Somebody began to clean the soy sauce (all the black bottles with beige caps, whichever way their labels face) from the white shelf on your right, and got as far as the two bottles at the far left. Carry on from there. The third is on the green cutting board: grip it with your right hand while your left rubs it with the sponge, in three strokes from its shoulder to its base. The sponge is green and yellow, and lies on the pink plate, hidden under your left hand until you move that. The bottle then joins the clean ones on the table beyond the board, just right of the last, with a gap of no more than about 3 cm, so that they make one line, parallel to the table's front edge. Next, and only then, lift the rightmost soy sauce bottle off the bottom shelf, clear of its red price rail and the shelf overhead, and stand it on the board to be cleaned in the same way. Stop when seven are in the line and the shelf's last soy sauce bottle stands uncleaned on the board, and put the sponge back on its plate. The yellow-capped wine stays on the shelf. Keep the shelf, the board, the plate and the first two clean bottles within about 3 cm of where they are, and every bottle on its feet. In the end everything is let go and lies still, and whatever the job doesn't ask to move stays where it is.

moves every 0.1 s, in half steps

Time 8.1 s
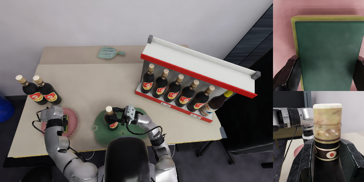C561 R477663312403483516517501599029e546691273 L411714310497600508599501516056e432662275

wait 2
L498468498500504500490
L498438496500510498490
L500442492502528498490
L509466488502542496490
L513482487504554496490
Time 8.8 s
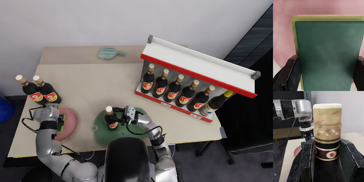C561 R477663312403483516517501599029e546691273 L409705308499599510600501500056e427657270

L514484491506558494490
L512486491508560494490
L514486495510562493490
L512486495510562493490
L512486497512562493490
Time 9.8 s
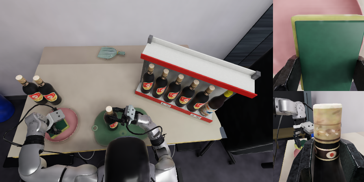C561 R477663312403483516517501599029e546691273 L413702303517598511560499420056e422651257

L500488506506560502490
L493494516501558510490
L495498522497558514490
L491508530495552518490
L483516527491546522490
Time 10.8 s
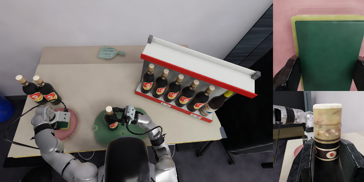C561 R477663312403483516517501599029e546691273 L410713312507600501507501400056e430659273

L490514494
L490502494
hold
hold
hold
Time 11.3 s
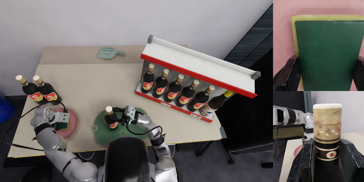C561 R477663312403483516517501599029e546691273 L408714311507600501508500400056e432659276

hold
hold
L502498500498502500526
L502496500498502500526
L502468500498502502521
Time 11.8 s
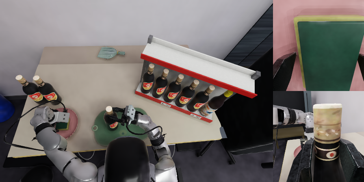C561 R477663312403483516517500599029e546691273 L408713311507600501507500400079e431659275

L502440498
L514436503501500514500e457464440
L530450505501500522500
L548472508496502534500
L550482507496500542500
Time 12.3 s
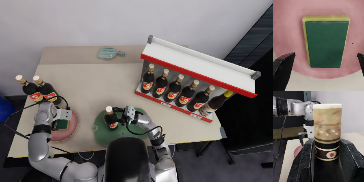C561 R477663312403483516517500599029e546691273 L412702311490599499506500400081e425653266

L526490501498498534500
L508492502501498516500
L496494502502496504500
L494494502
L494494504
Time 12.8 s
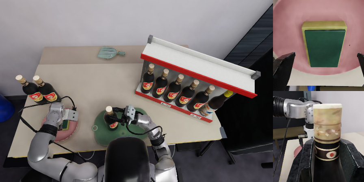C561 R477663312403483516517500599029e546691273 L415702311480598498506500400081e425652266

L496494504
L496494504
L496494504
L496494504
L496494504
L496494504
L496494504
L496494504
L478514501
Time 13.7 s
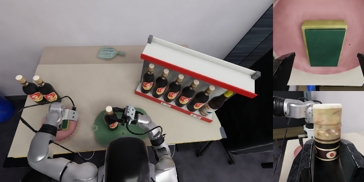C561 R477663312403483516517500599029e546691273 L415702311480598498506500400081e425652266

L458534498502496502500
L458550498
L468554498
L482548497
L492540498
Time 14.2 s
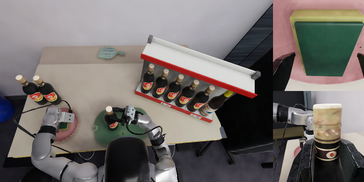C561 R477663312403483516517500599029e546691273 L408711310479598499508500400081e425656267

L498524498
L498512500
L498506498
L500504498
hold
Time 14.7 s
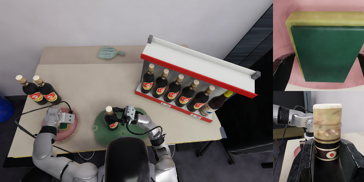C561 R477663312403483517517500599029e546691273 L407713310479598499508500400081e426657267

L500504498
L500504498
L500504498
L500504498
L500504498
L500504498
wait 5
L500500500500500500460
L500500500500500500460
L500500500500500500460
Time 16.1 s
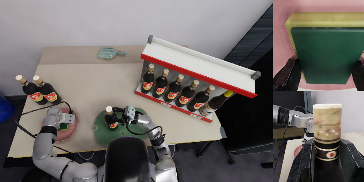C561 R477663312403483517517500599029e546691273 L407714310479598498508500400056e426657267

L500500500500500500460
L500500500500500500460
L500500500500500500460
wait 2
L506464500500498498490
L512430501502496498490
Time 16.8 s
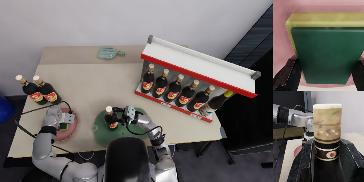C561 R477663312403483517517500599029e546691273 L407711310478598498509500400056e426656267

L530424507508482490490
L546440510513470481490
L558462511515458475490
L559468513517450473490
L563472515519446471490
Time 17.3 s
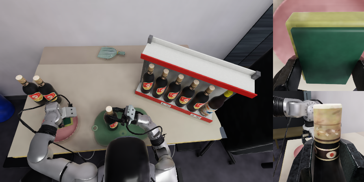C561 R477663312403483517517500599028e546691273 L416701311491600503535506407056e425652265

L563474515521446471490
L565474513521448471490e500482500
L563476513519448471490e500484500
L562478505516454469490
L560480503516460467490
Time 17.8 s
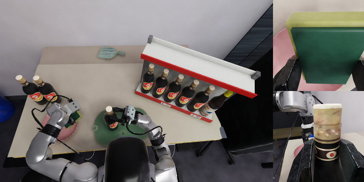C561 R477663312403483517517500599028e546691273 L429697313508598516569507428056e424651265

L562470507520472465490
L558462507522478465490
L558456505524488463490
L556452505526494461490
L554446505528504461490
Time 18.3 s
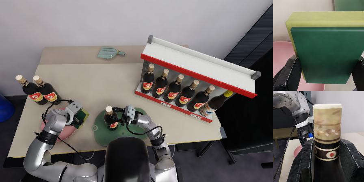C561 R477663312403483517517500599028e546691273 L441693313530591530578495438056e423653260

L552440505530510461490
L550436503534520460490
L550434501536526460490
L548428500538532460490
L550426499540536458490
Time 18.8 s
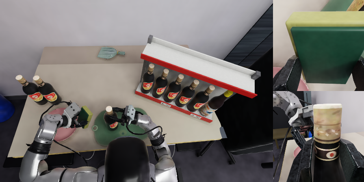C561 R477663312403483517517500599028e546691273 L450684311559570540566487426056e421656252

L546430494538538458490
L543432490538538460490
L541434486538538460490
L539440484536538460490
L539442482534538462490
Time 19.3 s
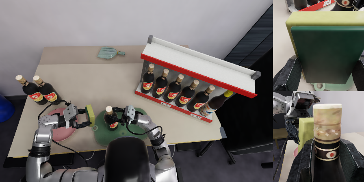C561 R477663312403483517517500599028e546691273 L459673309584541535542491410056e422664250

L539442482534538462490
L527460485521526473490
L512480491511514487490e500498500
L504492492504506496490e496488496
L504492494
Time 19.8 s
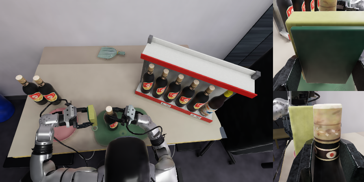C561 R477663312403483517517500599028e546691273 L463667307594522525526499403056e423667252

L504492496
L502492496
L502492496
L502492496
L502492496
L502492496
L502494496
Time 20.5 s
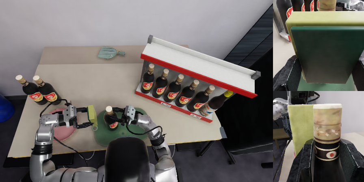C561 R477663312403483517517500599028e546691273 L464666307595521524525499403056e423667252

L502496498
hold
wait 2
R500504502 L518494505502500492490
R502508502498500498490 L535492512505500484490
R500514504496500496490 L549486512503500480490
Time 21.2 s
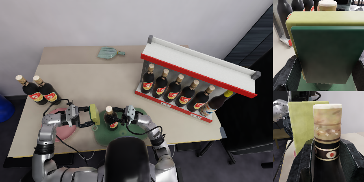C561 R477663312403483516517500599028e546691273 L467665309596515525525500403056e424669253

R500518504494502496490 L551484513503500482490
R498522504494502494490 L534500506501502490490
R498526504492502492490 L516520501498502498490
R494526502492500492490 L504550500495500512490
R494524504492502492490 L502574502495500522490
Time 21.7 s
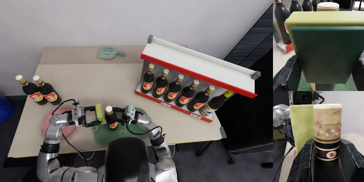C561 R477663312403483517517500599028e546691272 L472667310596512524524500403056e426672254

R494522504494502494490 L502592502495500518490
R496522504494502494490 L504614500491498512490
R496522502494500494490 L506622496492500500490
R498522502494500494490 L506616496500502496490
R500522502494500494490 L506614496
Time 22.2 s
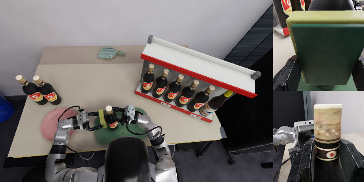C561 R477663312403482517517500598028e546691272 L472688311595514526527499404057e430680253

R500522502494500492490 L506612494500504498490
R502522504492500492490 L508592492
R502522504492500492490 L508574492e517514513
R502516502494500496490 L491540488498504506490e496494506
R502508500496500498490 L473512485498504504490
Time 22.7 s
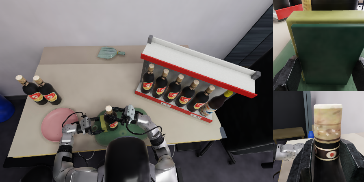C561 R476663312403483517517500599028e546691273 L470704310596515525526499403056e434683254

R502502498498498498490 L467422486498502508490
R502498498500498500490 L469346488495502512490
R502504498 L502290494500504498490
R502508500498500498490 L532280500503504480490
R500514502496500496490 L548350502503502474490e485452515
